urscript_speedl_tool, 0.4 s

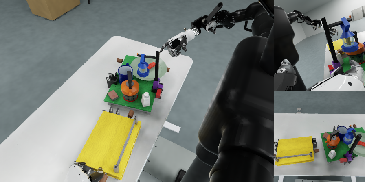R 165 536 687, -37 -5 -93, -88 35 33, 96, tips -15 88 202, -11 198 203, -29 117 165, -49 121 160, -70 124 156. L -150 612 190, 20 70 69, -96 1 28, 48, tips 19 95 206, 20 173 209, 30 114 157, 51 119 153, 72 124 149. Camera 697, 0 77 64, 100 0 0

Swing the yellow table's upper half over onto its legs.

speedl(in_tool([0.001, 0.001, -0.001, 0.00, 0.00, 0.00]), a=5) # right
rq_move(0) # right
set_thumb([0.000, 0.000, 0.000]) # right
set_index([0.000, 0.000, 0.000]) # right
set_middle([0.000, 0.000, 0.000]) # right
set_ring([0.000, 0.000, 0.000]) # right
set_little([0.000, 0.000, 0.000]) # right
speedl(in_tool([0.052, -0.077, -0.003, 0.07, 0.42, 0.12]), a=5) # left
rq_move(136) # left
set_thumb([0.000, 0.000, 0.000]) # left
set_index([0.000, 0.000, 0.000]) # left
set_middle([0.000, 0.000, 0.000]) # left
set_ring([0.000, 0.000, 0.000]) # left
set_little([0.000, 0.000, 0.000]) # left
